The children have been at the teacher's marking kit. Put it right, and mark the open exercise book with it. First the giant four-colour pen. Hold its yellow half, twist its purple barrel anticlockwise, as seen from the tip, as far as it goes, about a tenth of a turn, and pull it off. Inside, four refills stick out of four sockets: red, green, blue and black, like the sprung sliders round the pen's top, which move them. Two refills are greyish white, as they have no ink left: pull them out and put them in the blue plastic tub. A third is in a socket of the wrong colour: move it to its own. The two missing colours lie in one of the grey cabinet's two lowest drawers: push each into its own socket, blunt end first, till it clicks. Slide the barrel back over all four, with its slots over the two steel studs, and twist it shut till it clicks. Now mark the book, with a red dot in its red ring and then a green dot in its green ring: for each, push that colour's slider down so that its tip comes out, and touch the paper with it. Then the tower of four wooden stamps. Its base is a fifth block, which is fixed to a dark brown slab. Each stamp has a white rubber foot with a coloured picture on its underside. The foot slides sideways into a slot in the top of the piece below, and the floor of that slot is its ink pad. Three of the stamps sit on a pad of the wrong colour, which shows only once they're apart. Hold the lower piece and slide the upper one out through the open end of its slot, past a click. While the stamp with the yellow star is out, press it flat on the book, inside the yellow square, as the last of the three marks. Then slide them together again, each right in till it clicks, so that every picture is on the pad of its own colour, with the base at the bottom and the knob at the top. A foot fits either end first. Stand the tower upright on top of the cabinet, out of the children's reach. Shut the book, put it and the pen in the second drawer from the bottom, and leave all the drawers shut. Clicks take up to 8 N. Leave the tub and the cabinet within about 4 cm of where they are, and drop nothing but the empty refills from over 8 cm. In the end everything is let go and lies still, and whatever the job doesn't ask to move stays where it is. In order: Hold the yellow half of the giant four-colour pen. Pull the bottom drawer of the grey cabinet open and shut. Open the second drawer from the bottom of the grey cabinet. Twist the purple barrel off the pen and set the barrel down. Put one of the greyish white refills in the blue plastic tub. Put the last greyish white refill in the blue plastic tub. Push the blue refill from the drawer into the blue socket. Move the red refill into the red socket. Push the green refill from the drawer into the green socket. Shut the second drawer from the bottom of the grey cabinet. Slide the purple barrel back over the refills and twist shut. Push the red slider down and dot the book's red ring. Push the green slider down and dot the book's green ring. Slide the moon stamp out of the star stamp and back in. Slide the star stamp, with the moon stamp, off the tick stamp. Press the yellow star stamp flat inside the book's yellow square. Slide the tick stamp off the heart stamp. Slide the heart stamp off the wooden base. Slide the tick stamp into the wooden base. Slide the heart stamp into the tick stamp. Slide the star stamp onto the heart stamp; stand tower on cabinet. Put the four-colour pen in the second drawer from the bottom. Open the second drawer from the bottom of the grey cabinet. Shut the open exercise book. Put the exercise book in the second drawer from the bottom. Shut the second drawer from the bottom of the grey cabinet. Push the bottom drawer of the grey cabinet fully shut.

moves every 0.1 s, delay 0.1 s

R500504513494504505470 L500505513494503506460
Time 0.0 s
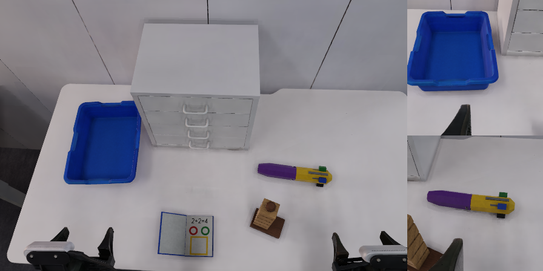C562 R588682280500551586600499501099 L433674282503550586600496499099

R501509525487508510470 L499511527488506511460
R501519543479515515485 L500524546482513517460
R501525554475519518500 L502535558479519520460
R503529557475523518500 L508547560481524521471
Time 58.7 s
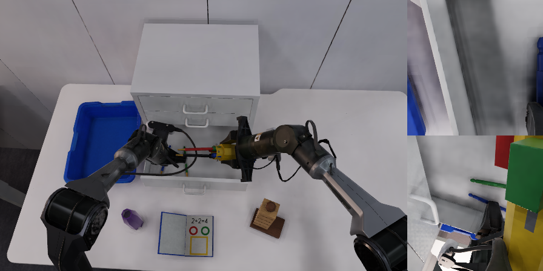C562 R512690334441577522503529404044 L466723348503598520597502476006

R513496496505504499490 L499449500513511504494
R524493492509507498490 L495439495521520509494
R531490492512509498490 L494436488526528514494
R532489495513509499490 L495439484527531516494
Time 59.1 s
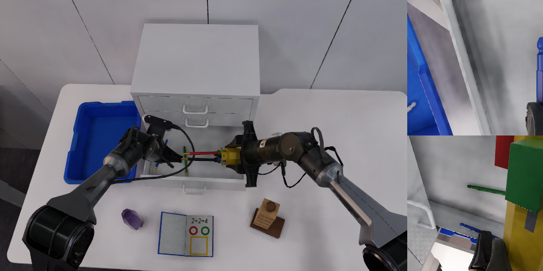C562 R518690330444578528499533406044 L464705345501594534591513462006

R531492498512509498490 L500444479528531516494
R530496499511508497490 L503448475528531516494
R527501505507506495490 L511457468527532516494
R524505510503505494490 L516464463525533516494
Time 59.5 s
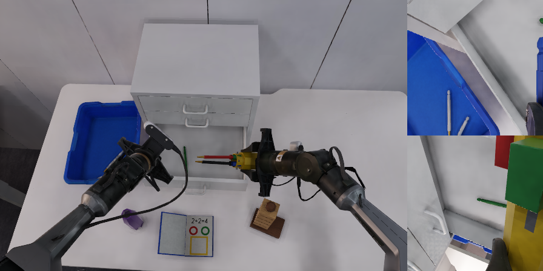C562 R527689328448577538494541409044 L464690336500583556572539442006

R515514519495502492490 L530477462522534517494
R509522525488499490490 L541487462520534518494
R501525523483497490490 L554491476517531521494
R496524517482497491490 L560492489516528525494
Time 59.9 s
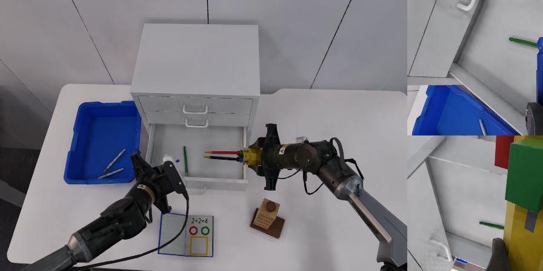C562 R531695334456585530496532405044 L476683321512568573530567432006

R493514506487499494490 L565490505516524528494
R493506499491500496490 L570488515516522530494
R494501496495500497490 L555492521513516523494
R494500496498500498490 L537498523510510516494
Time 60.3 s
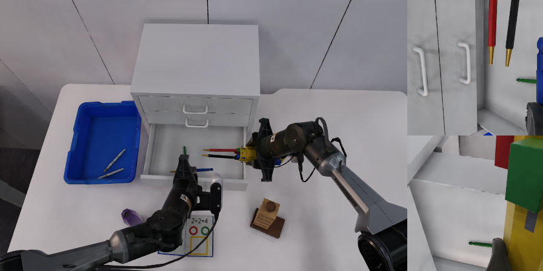C562 R530698335460590519498520402044 L498683323512560579489580441006

R496500498 L520505523506505507494
R498501500 L511508524504502503494
L512507521
L518506518502502498494
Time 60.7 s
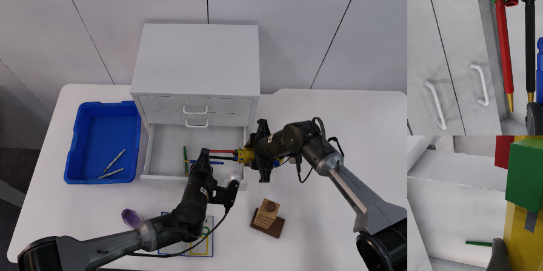C562 R529698335461590518497519402044 L501687329508558581480581445006

L517502511501503497494
L513498506501503497494
L509496503501502497494
L508495502501502497494
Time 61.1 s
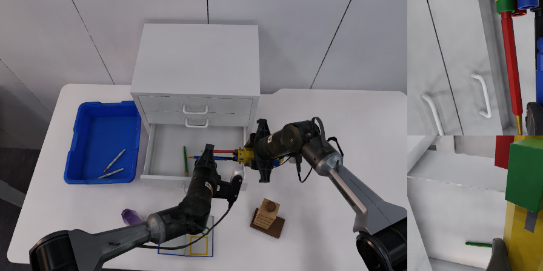C562 R529698335461590519498519402044 L504689332509558581480581445006

L508495501501502497494
L507495502501501497494
L506496501
L504498501
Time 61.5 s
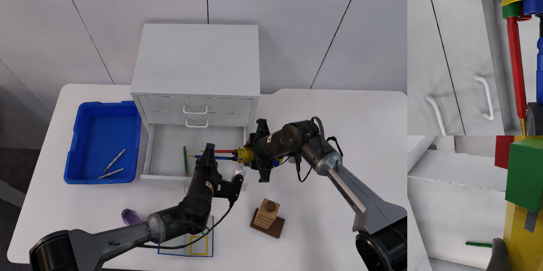C562 R529698335461590519498519402044 L505688333510557582481582445006

L502499500
hold
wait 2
L504500501
L507499501
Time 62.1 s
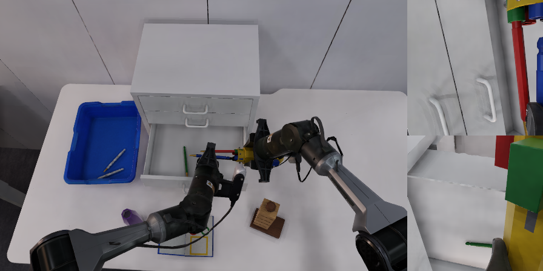C562 R529698335461590519498519402044 L506688333511557582481582446006

L506500501
L504500500
L502501498
L501501498
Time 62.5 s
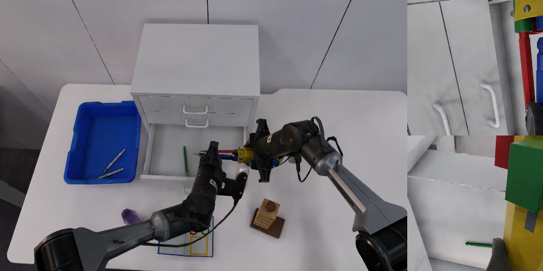C562 R529698335461590519498519402044 L508687333511556582482582446006

L501502498
L500502498
L500501498
hold
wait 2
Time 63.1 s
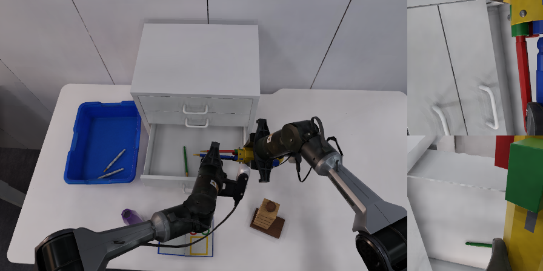C562 R529698335461590519498519402044 L508688333512557581481582446006

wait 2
L500500500
L501500499
L502501500
L503501500
L503501501
L503500501
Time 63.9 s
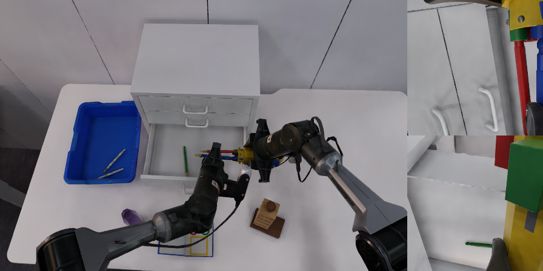C562 R529698335462590519498519402044 L509688333512557581481582446006

L503499501
L503498501
L502498501
L502498501
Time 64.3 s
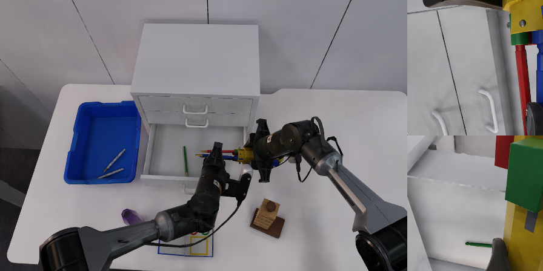C562 R529698335462590519498519402044 L510688333511557581481582445006

L502498500
L502498500
L501498500
L501498500
L501498500
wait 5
R496498499500500501490 L506499499500502498494
R493496499500499502490 L511499497500504497494
R489494499500499503490 L518499495499506496494
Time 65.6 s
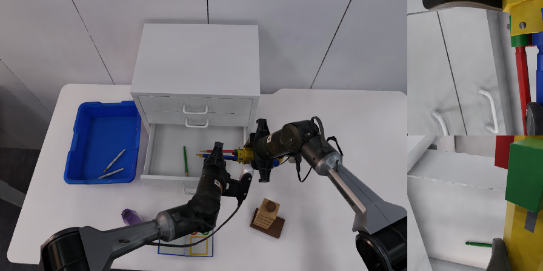C562 R529698335461590519498519402044 L510688333511557581481582445006

R486493498501499504490 L522499493499507495494
R486493498501499505490 L523500492499508496494
R485493498501499505490 L525500491499508495494
R486493498501500505490 L524501491499508496494
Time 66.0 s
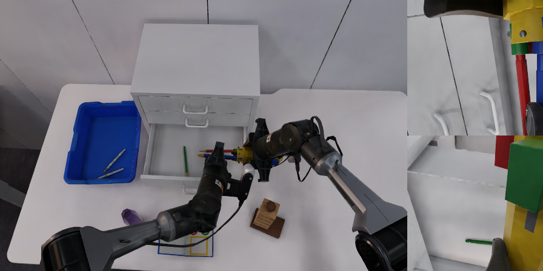C562 R527697335460590518499519402044 L512688333512557581481582445006

R489494500501500504490 L520500492499507496494
R498499501500500501490 L511502497500503498494
R507504502500501498490 L502503501500499500494
R505503501 L503503501
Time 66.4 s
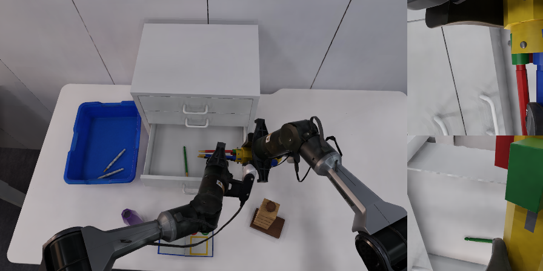C562 R528697335460590518498519402044 L512688333512557581482582445006

R503503501 L503503500
R502502500 L503502499
R502502500 L503502499
R501502500 L502502499
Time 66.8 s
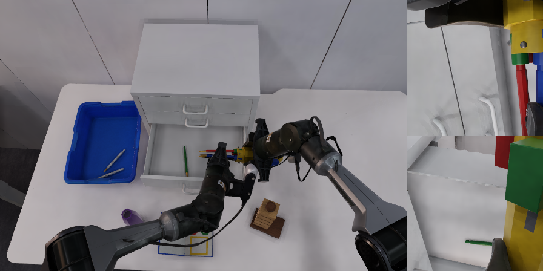C562 R528697335462590519499520402044 L513688333512557581483582445006

R501502500 L502502499
R501502500 L502501499
R501502500
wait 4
L500500500500500501514
L500500500500500501514
L500500500501500500510
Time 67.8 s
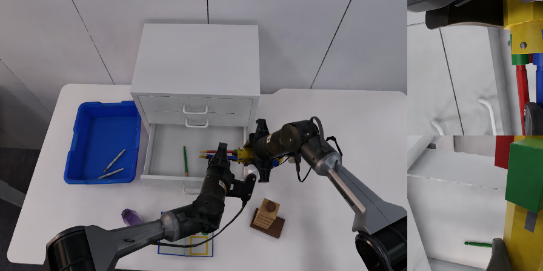C562 R529698335462591518498519402044 L513688332513557581482582445018

L498501501
R500498500 L497502502
L497503501
L497503500
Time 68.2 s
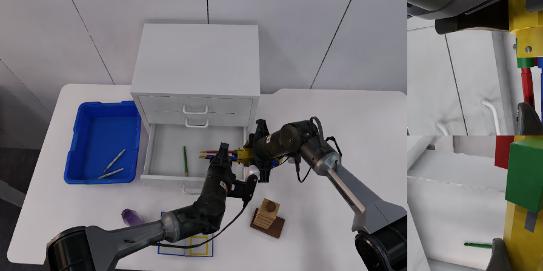C562 R529698335462591518498519402044 L514688332514556582482583447019

L495499495
L493495490
L492489482499499500500
R500498500501499500490 L490482475
R504492502513494496490 L486478475490492491500
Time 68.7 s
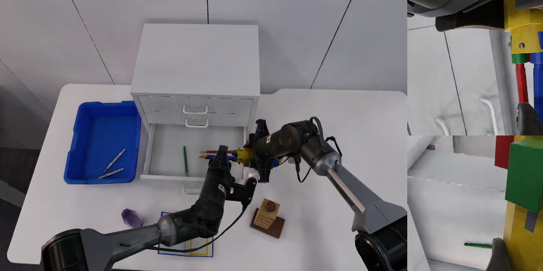C562 R529698335462591518498519402044 L513686329514556581482582446019

R508487504525489493490 L484476477481486482500
R510480501534483490490 L487474478476484474500
R508475499538479488490 L493473478474484469500
R503470494538478488490 L496476483474485468500
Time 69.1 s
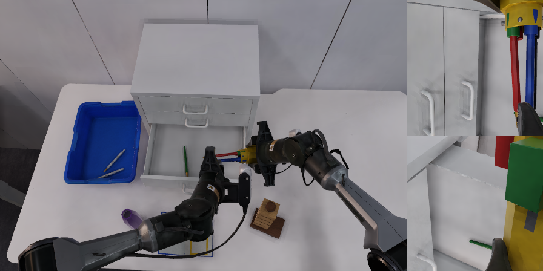C562 R531695334465587535511541409044 L509678322517568571507571430019

R499468490538477488490 L499480486474485468500
R486463486539480497490 L504484487472488471500
R475460484540481506490 L510485488471491473500
R478469490528487508490 L510488491480496481500
